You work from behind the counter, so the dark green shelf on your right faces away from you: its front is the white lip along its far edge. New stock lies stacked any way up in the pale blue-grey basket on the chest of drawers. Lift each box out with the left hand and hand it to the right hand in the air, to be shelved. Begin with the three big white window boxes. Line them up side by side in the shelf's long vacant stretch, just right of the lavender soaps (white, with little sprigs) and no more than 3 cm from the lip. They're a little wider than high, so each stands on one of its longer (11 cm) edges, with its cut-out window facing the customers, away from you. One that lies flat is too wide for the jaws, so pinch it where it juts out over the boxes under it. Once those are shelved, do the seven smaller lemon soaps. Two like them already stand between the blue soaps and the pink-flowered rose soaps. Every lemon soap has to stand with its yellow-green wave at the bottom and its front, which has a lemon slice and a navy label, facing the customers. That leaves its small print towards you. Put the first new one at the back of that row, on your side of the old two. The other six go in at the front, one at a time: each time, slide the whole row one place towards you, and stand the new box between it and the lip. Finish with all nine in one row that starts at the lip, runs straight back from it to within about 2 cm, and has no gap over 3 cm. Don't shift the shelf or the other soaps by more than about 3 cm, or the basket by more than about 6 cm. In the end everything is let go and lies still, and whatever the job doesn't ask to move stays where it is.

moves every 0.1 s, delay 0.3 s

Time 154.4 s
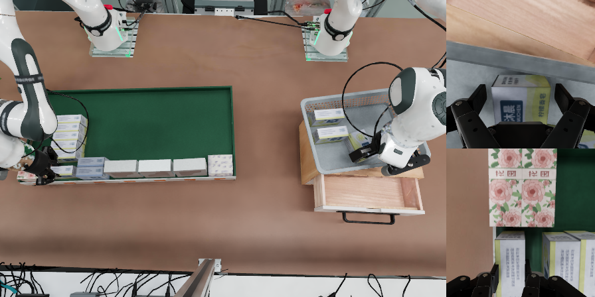C571 R345734307498600501497499600033e360613414 L614708313501600500405501469088e621600425

R523440510499495502525 L500499500500501500460
R533441518498493503512 L500500501500501501460
R545448527497489504500 L500495501500500501460
R552456537496487505500 L500489501500500501460
R557462544496485506500 L500473501
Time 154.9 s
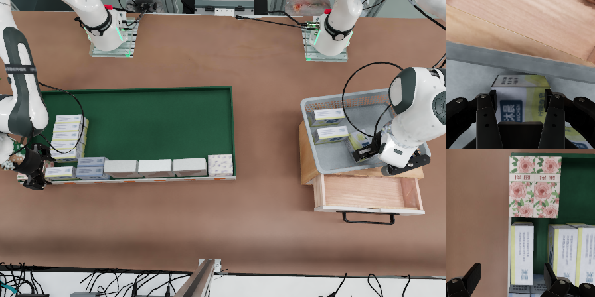C571 R349720303499600497495503600081e361610417 L614708313501600500405501469054e620600425

R559464547495485507500 L500457500
R559464547493485507500 L499438501
R559464546493486506500 L499426502
R558464545492486506500 L491425506501498501490
R557464544492487506500 L483430509504495502490
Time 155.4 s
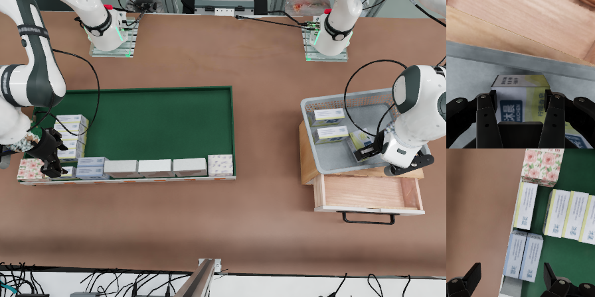C571 R371703309498599490477509597080e365601430 L614703312501600501405501469054e620599426

R556464542491487506500 L463445514509488503490
R555465542491487506500 L447459516514482505490
R555465540491487506500 L425476518520475507490
R554466539491487506500 L410489517524471509490
R554466538491487507500 L403499515527468510490
